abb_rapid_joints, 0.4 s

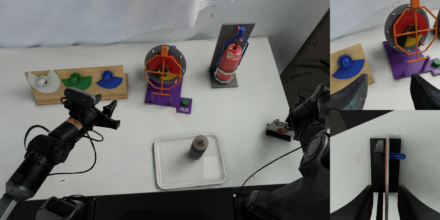R joints -28 103 -68 -1 61 79, 280 -469 92, -1 1 -100, -94 33 1, 26. L joints -22 59 -43 -12 20 12, 298 166 278, 78 -36 -51, -42 -91 0, 46. Camera -5 -8 871, 42 0 -91, -2 -100 -1
T_ROB_R: MoveAbsJ [-28.2,103.5,-67.9,-0.8,60.6,79.0], vmax, fine, tool0;
T_ROB_R: g_MoveTo 26.3;
T_ROB_L: MoveAbsJ [-21.9,58.9,-42.9,-11.9,20.1,11.7], vmax, fine, tool0;
T_ROB_L: g_MoveTo 45.6;

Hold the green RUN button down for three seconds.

T_ROB_R: MoveAbsJ [-24.3,100.5,-72.7,-0.8,65.5,77.0], vmax, fine, tool0;
T_ROB_R: g_MoveTo 0.0;
T_ROB_L: g_MoveTo 46.0;
